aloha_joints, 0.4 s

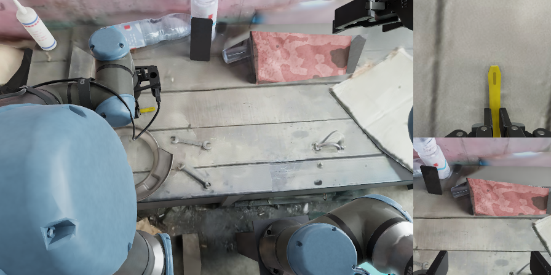R joints -73 -54 -111 -79 84 15, 370 -309 428, 47 2 -88, 0 -100 -2, 87. L joints -87 -102 -129 -38 91 86, 443 150 18, -1 0 -100, -99 -14 1, 12. Camera 67 0 765, 34 -8 -94, -9 -99 5
[-1.511, -1.779, -2.251, -0.672, 1.595, 1.493, 0.13, -1.276, -0.939, -1.931, -1.381, 1.463, 0.270, 0.99]

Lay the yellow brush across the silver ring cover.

[-1.502, -1.539, -2.306, -0.853, 1.595, 1.503, 0.00, -1.276, -0.939, -1.931, -1.381, 1.463, 0.270, 1.00]
